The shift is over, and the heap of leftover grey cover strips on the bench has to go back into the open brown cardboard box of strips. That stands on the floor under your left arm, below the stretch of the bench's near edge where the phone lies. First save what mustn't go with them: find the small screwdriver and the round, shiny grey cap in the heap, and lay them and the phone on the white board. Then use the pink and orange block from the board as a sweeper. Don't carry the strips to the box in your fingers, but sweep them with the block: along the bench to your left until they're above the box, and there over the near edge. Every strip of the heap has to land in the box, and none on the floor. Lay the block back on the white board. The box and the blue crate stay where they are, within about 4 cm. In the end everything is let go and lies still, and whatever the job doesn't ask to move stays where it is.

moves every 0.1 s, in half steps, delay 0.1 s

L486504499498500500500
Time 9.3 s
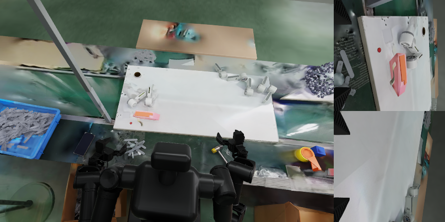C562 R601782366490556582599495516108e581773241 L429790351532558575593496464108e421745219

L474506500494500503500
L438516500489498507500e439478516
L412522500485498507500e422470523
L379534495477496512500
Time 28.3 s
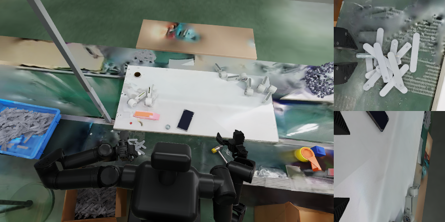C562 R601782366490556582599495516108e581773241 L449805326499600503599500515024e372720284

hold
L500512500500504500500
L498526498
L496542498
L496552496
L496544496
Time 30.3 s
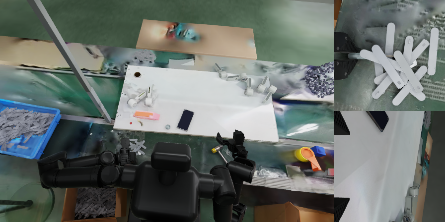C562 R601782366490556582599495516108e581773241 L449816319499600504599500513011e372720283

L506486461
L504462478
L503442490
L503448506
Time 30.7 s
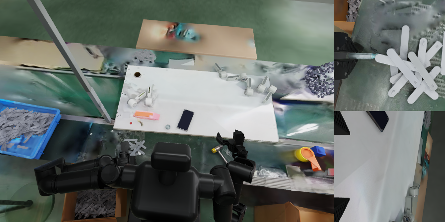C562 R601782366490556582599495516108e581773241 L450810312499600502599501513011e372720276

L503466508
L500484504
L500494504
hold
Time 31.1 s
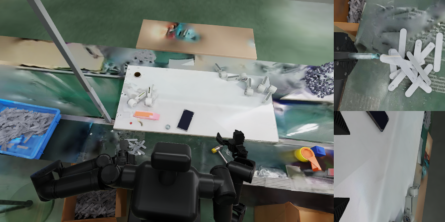C562 R601782366490556582599495516108e581773241 L450804312499600503599500513011e372719271

hold
hold
hold
L507498509500502500490
L516494519500504500490
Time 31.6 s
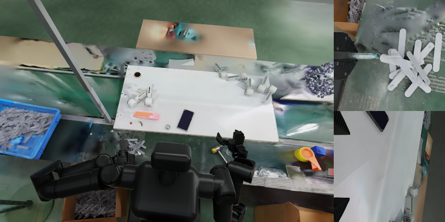C562 R601782366490556582599495516108e581773241 L450804313500600503599500513011e372719274

L534488545500508500490
L550484564500512500490
L563478589504516502490
L574474602504518500490
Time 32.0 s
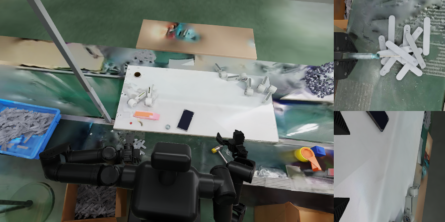C562 R601782366490556582599495516108e581773241 L459802321500600501600500507011e374717298

L579470611504518500490
L579470613506516501490
L581472613506516499490
L583476611504518500490
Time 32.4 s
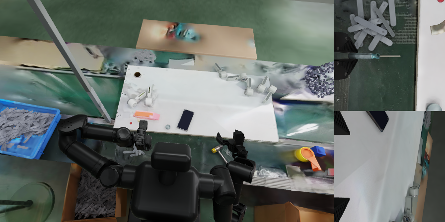C562 R601782366490556582599495516108e581773241 L475796341500600502600500493011e389707330

L581480613504516500490
L581484613504516500490
L579490611502516500490
L579494611500514500490
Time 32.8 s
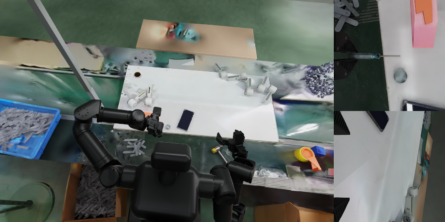C562 R601782366490556582599495516108e581773241 L491793362500600503598500479011e407701345

L579496611500514500490
L579498611502514498490
L574516606502514498490e605534532
L570534600502512500490e615550525
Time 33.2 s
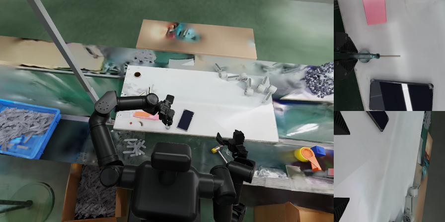C562 R601782366490556582599495516108e581773241 L508792383501600503594500467011e428701354

L546562562
L519578530
L501570508
L500550498
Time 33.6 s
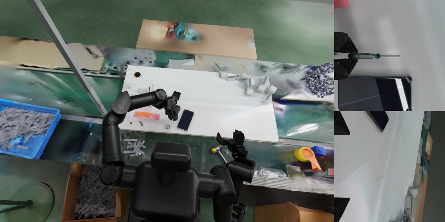C562 R601782366490556582599495516108e581773241 L516804394502600504593500463011e443710357

L500528500498500500517e502532498
L498518500498500500517e500530498
L502508500500498498514
L500502502500498500507
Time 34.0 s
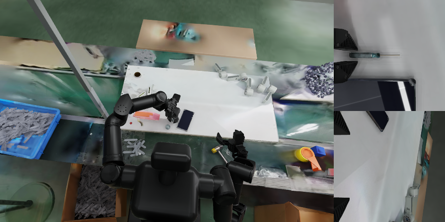C562 R601782366490556582599495516108e581773241 L516809394501600503593500463023e444715357

hold
hold
hold
hold
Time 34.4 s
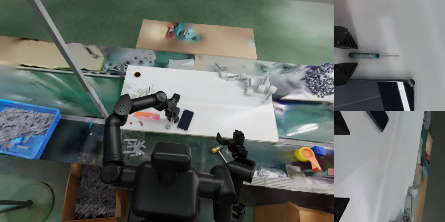C562 R601782366490556582599495516108e581773241 L516809394501600503593500464027e444715357

L500488498
L500474498
L492442503502506500500
L482420504502510498500
L467418507502530498500
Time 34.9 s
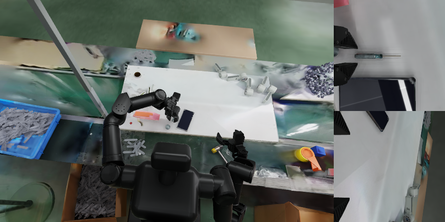C562 R601782366490556582599495516108e581773241 L514802394501600502592500461027e442712357

L450430507504550498500
L435452512504554496540e474484496
L425468515502552496540
L423486511500552496540
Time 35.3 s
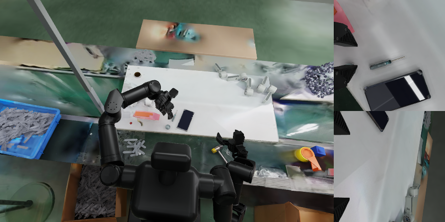C562 R601782366490556582599495516108e581773241 L502790395503600504572500431045e436706356

L428494509499554494527
L428502505499560492516e422464479
L408504509502570496507e405434469
L387506513502580498500e394428460
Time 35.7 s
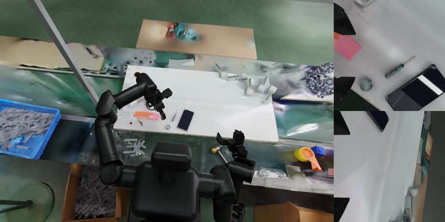C562 R601782366490556582599495516108e581773241 L492791398508600503551499414080e428707354

L372510502500590500500e389436452
L372514488496590504500e399454451
L377520477495582507500e413472454
L414520478495550507500e447488469
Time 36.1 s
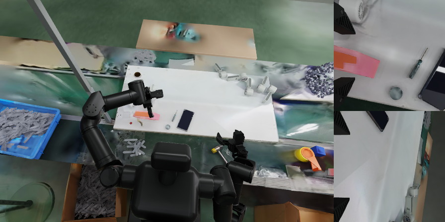C562 R601782366490556582599495516108e581773241 L475791403512599503507502400081e414699349

L457512490498522502500
L490500499500510500500
L494500499
hold
